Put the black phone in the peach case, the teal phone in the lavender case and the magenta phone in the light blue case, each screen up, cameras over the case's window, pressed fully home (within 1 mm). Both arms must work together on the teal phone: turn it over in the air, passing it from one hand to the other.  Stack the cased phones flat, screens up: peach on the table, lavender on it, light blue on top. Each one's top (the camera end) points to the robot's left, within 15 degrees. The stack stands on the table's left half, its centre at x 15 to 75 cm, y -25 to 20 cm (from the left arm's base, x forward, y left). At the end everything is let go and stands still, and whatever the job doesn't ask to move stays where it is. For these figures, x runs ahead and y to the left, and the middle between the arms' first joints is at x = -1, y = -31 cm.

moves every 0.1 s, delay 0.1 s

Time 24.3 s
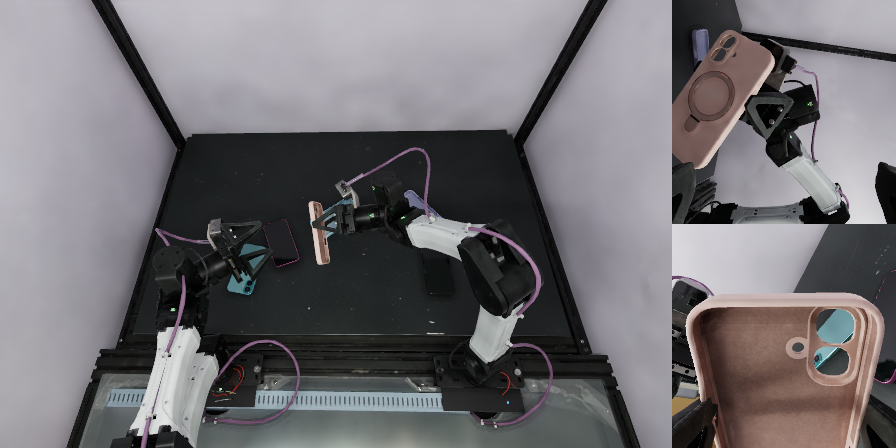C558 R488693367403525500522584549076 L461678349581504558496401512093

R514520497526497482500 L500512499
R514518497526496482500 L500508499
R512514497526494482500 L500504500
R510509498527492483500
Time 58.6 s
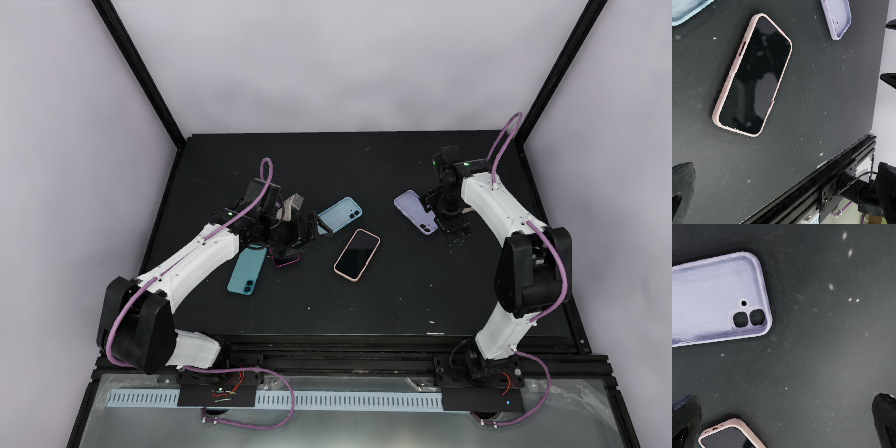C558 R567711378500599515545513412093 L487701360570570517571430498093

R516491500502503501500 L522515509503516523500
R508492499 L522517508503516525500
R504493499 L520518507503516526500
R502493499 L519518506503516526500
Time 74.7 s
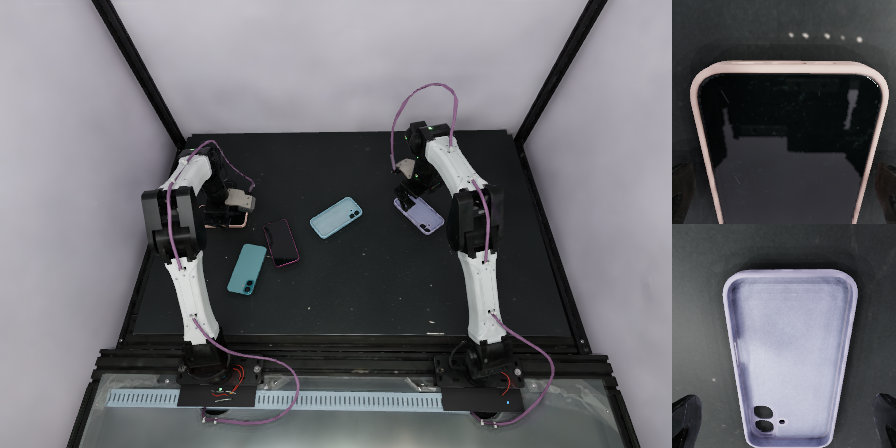C558 R554725405499600499578501562093 L415736402500600502498502400093

R498516505
R498512507503500502500
R498508506
R498508504
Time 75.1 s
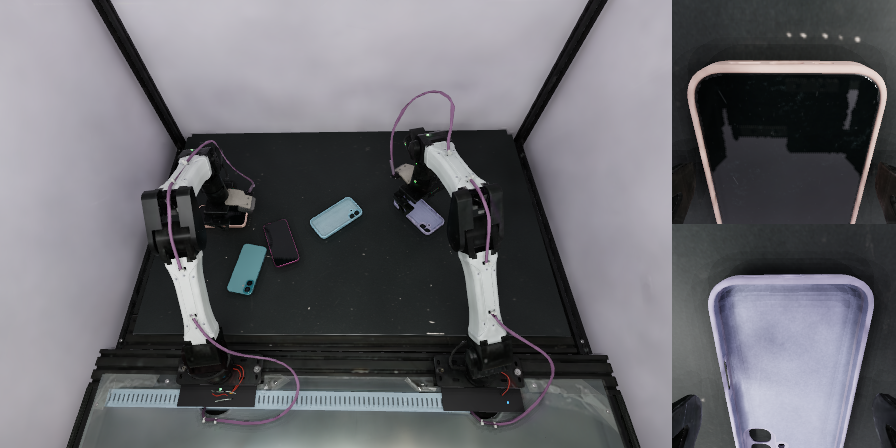C558 R554730405499600500578501562093 L415736402500600501498501400093

R498507503
R499509502
R499509502
R499506502
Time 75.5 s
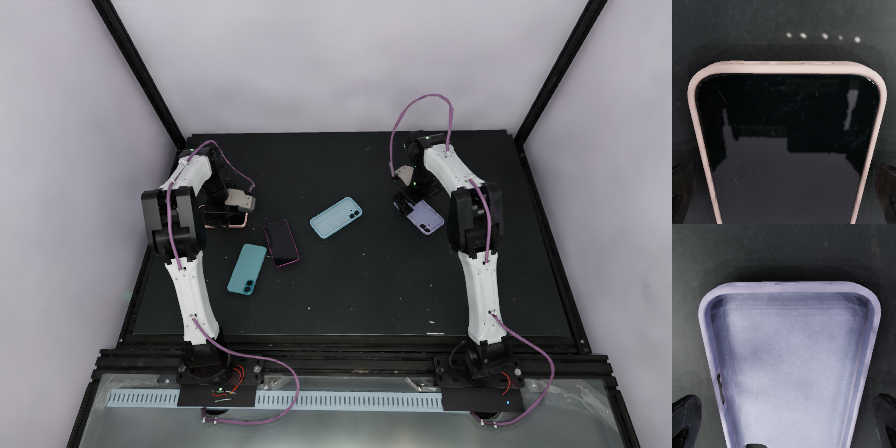C558 R554733405499600501578501562093 L415736402500600501498501400093

R498504502
R499502502
R499502501
R499502500
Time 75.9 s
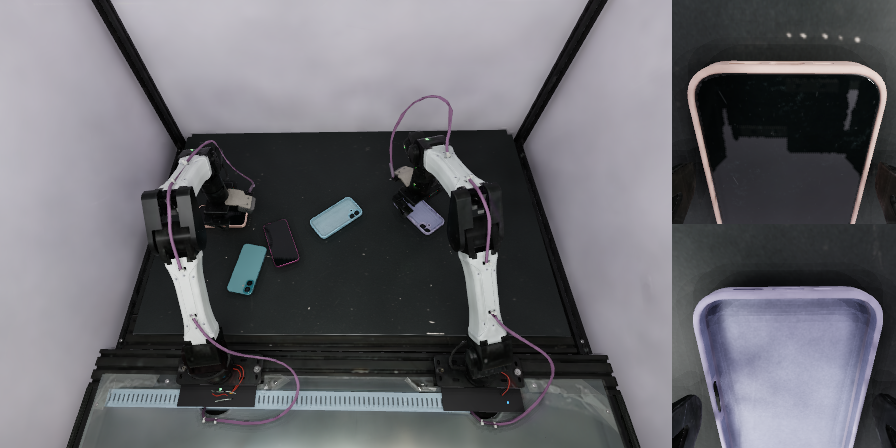C558 R554733406499600501578500562093 L415736402500600501498501400093

R499502500
R499502500
hold
hold
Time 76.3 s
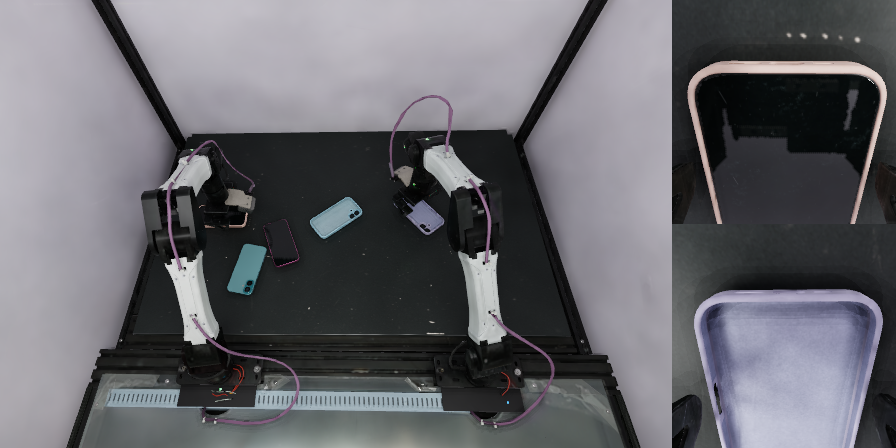C558 R554734406498600502578500562093 L415736402500600501498501400093

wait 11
R502501500
R502502500
R502503500499500499500
R501503500
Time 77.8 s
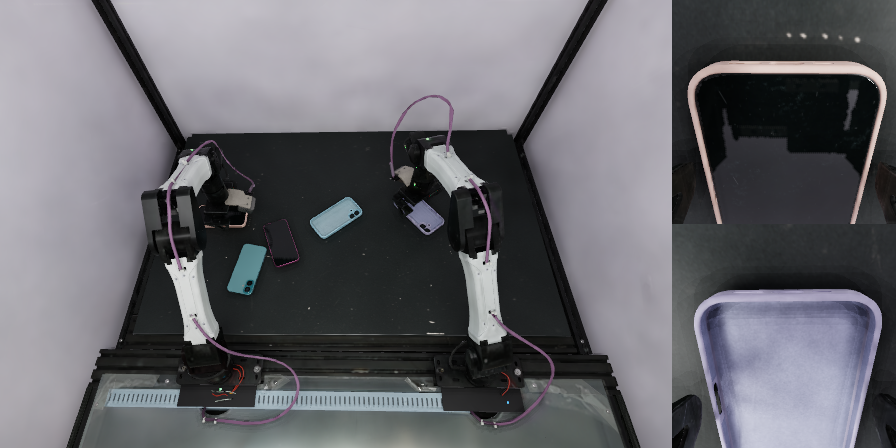C558 R554733406497600501579501562093 L415736402500600501498501400093

R500503500
R500503501
R500503501
R500503501
R500503501
R500503501
R500503501
R500503501
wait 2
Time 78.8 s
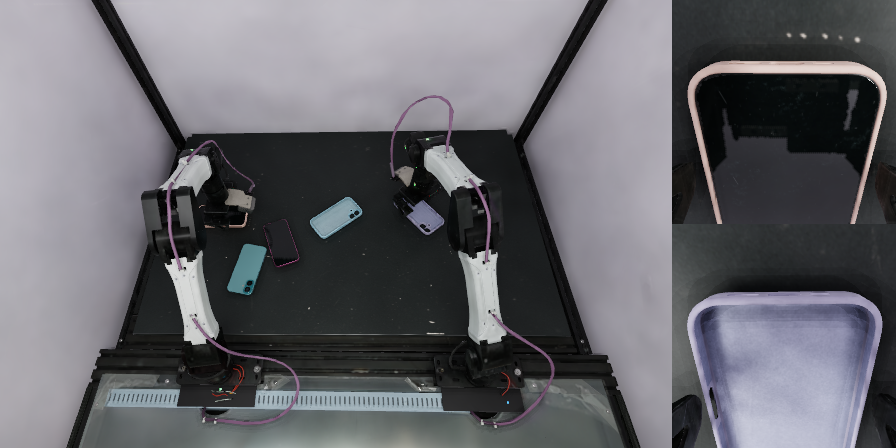C558 R554734406498600501579501562093 L415736402500600501498501400093

hold
hold
R500499500500500500477
R500499500500500500477
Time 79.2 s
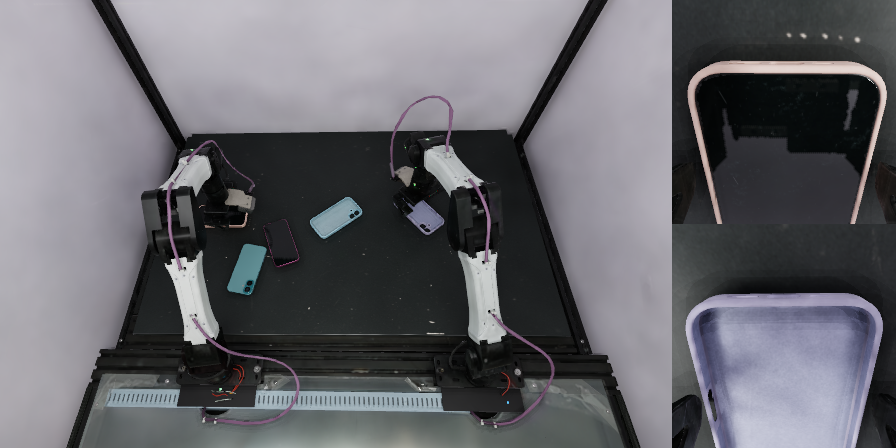C558 R554734406498600501579501562090 L415736402500600501498501400093

R500499500500500500485
R500500499500500500495
R500500499500500500495
R500500499500500500495
R500495499500500500505 L500491500
R500490499 L500482500
R493478493500504500500 L500477500
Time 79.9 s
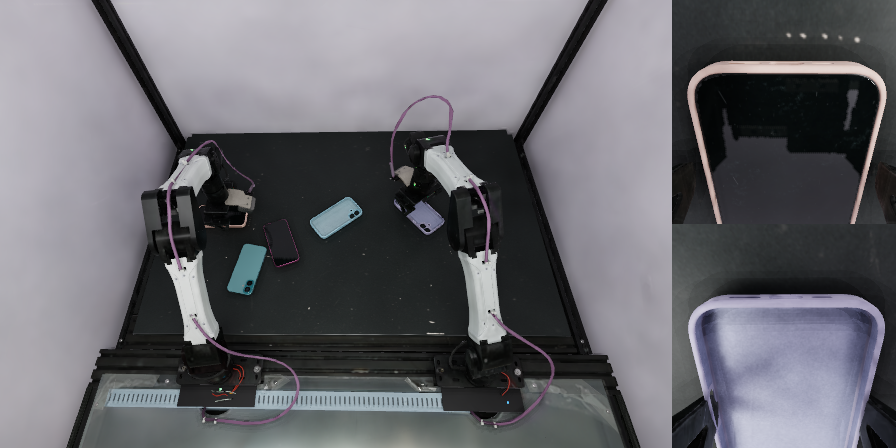C558 R554734407497600501579501562076 L415736402500600501498501400093

R487467486500507500500 L500473502
R487468485500508500500 L500475504
R478470477501512500500 L502477499501496500500
R472471472502516501500 L505478494501492500500
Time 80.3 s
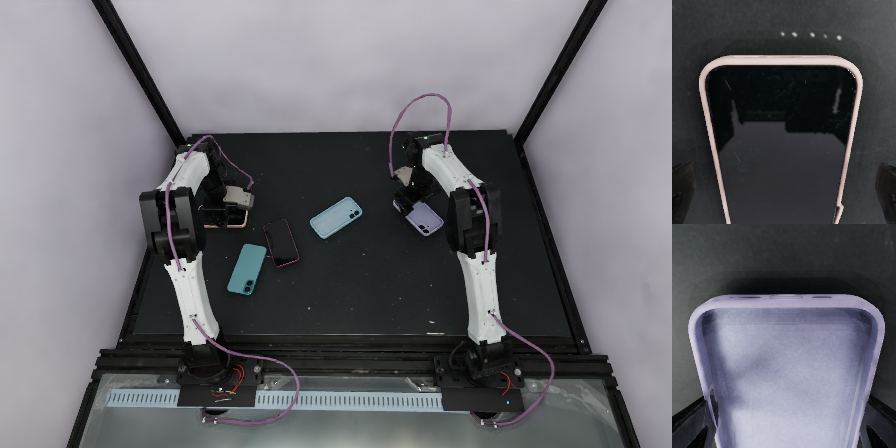C558 R552732404498600498581502558076 L415731401500600500498500400093

R470476468502519501500 L506479492501489500500
R468481467503521501500 L508481489501484500500
R467486469503523501500 L510488483500480499500
R470488472503523501500 L511496480498480499500
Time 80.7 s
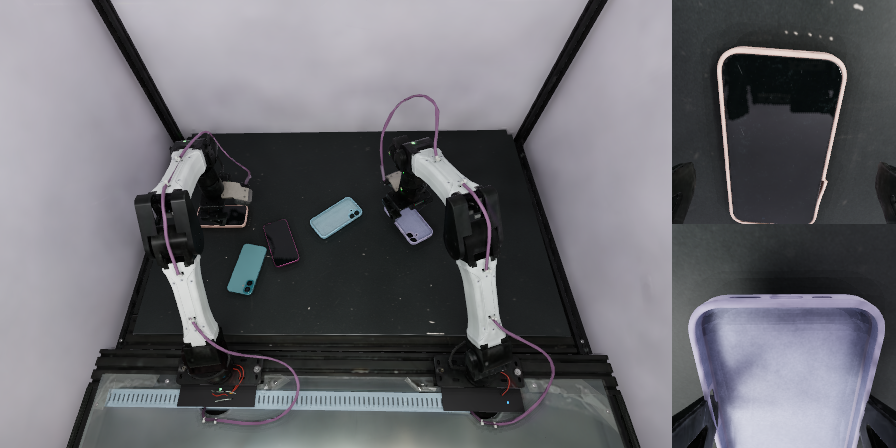C558 R544728394499600497588502547076 L415725400499600503507503400093

R469488472504524501500 L514500480498479499500
R468487471504524501500 L515499483499479499500
R472487473504523501500 L515499486500480500500
R471487472504523501500 L515497487501478500500
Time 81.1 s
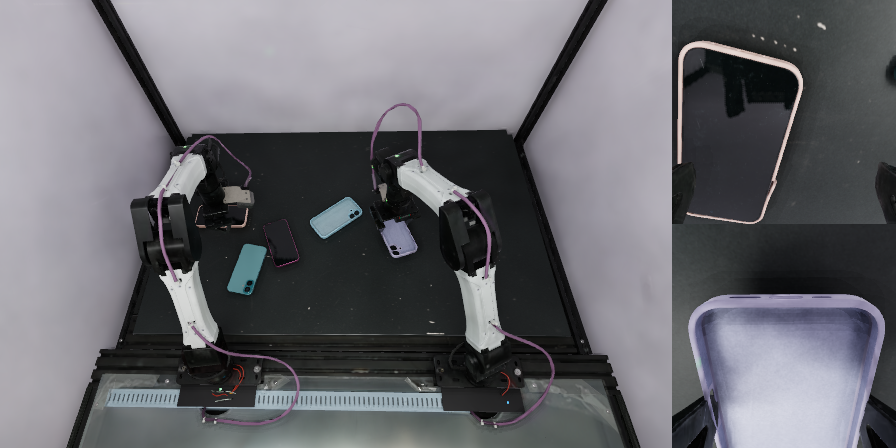C558 R534728385500600497595501530076 L418724392500600500525500403093

R470488471504524501500 L515497487502477500500
R476489474503522501500 L513498489502479500500
R478499477503520501500 L514498487502477500500
R482508481503518502500 L515498486502475500500
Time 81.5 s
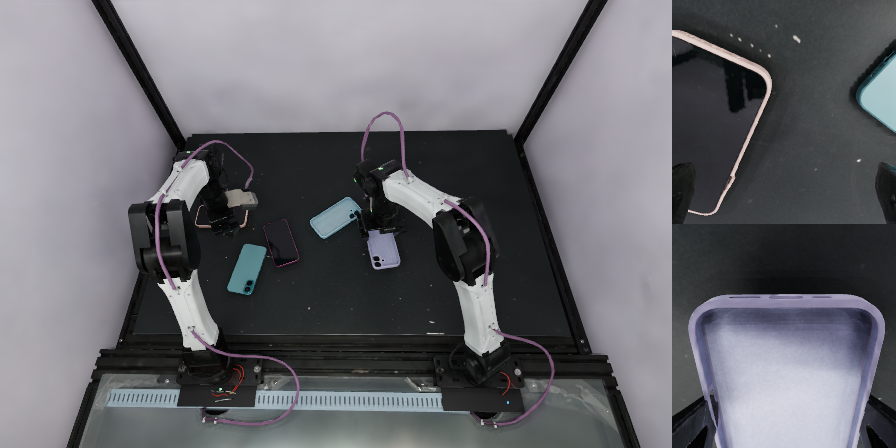C558 R526727378501600498599500516076 L420723387499600499540500408093

R489516487503514502500 L517499482501472500500
R494518494503510502500 L518498481501471500500
R495511500504507502500 L518497481502470500500
R496507502504505502500 L517498481502469500500
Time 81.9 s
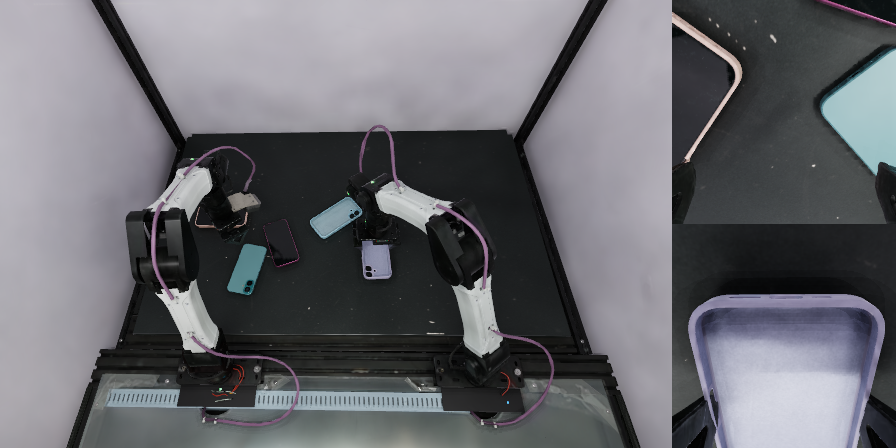C558 R523732373501600497600499504075 L424722381499600499559500419093

R497504500503503502500 L517498480501468500500
R499503498 L517499481501468500500
R500501496 L517500481501469500500
R500500496 L516500482501471500500
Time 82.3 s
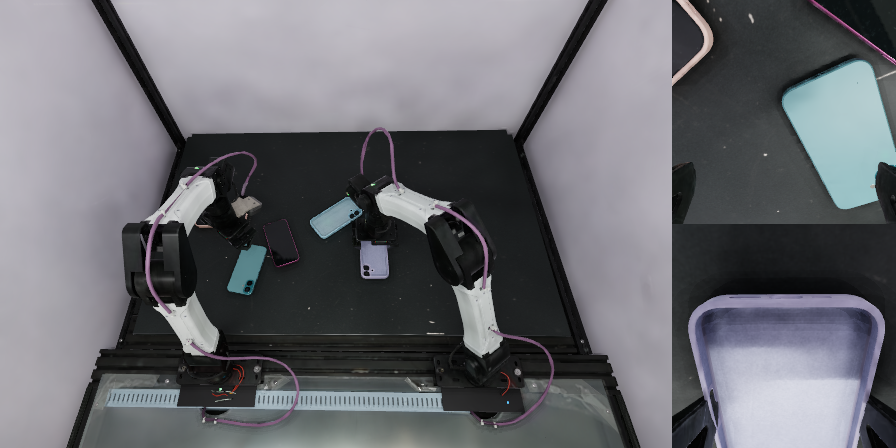C558 R522734374499600500600501501075 L428720372499600500580501440093

R500499496 L513500487501476500500
R500499496 L511501491501479500500
R501499496 L509502493501482500500
R501499496 L508503493500484500500
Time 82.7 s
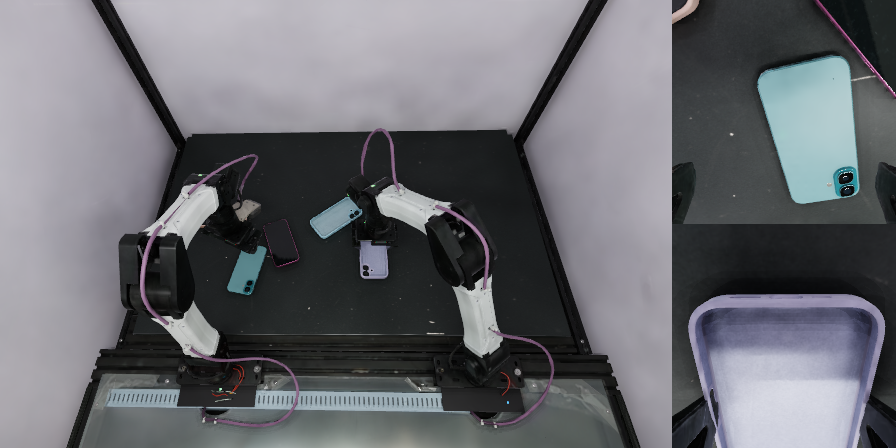C558 R522735374499600502600501500076 L431719368499600500590501457093

R501498496 L508503493500486500500
R501498496 L508502495500487500500
R501499496 L508503494500488500500
R501499497 L508503494500488500500
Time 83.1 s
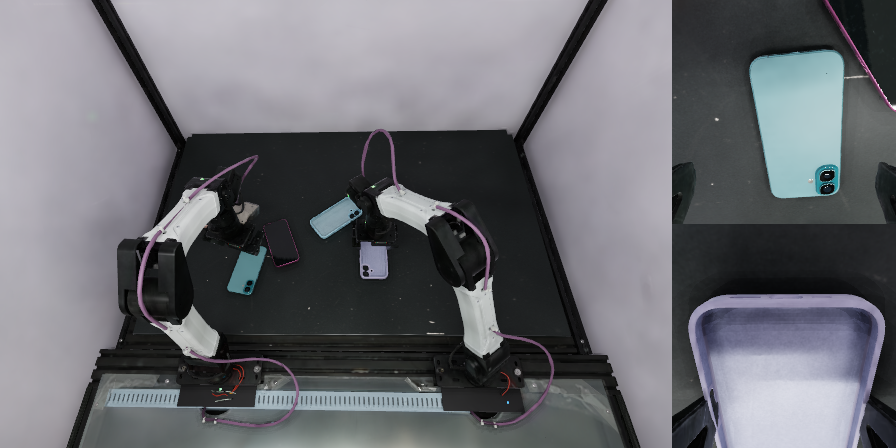C558 R522735374499600502600501500076 L433719364499600500595501470093

R501498497 L507503495500491500500
R501498498 L505503498500494500500
L504503501500496501500
L503504501
